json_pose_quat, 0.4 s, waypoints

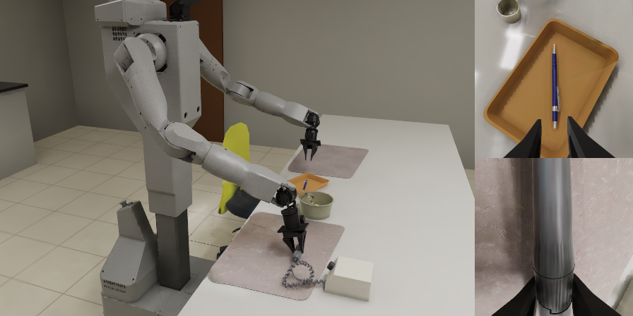R 723 -317 31, 29 -12 -95, 96 5 28, 28. L 587 383 132, 7 -62 -78, -99 -11 0, 23. Base. Camera 1035 -1656 884, -36 87 -34, 92 38 0
{"right": {"position": [0.723, -0.317, 0.031], "rotation": [0.148, 0.688, 0.708, 0.057], "gripper": 0.028}, "left": {"position": [0.587, 0.383, 0.132], "rotation": [0.221, 0.704, -0.627, 0.248], "gripper": 0.023}, "base": [0.000, 0.000, 0.000]}

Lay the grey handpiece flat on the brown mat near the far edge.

{"right": {"position": [0.725, -0.320, 0.021], "rotation": [0.149, 0.691, 0.705, 0.056], "gripper": 0.022}, "left": {"gripper": 0.024}}
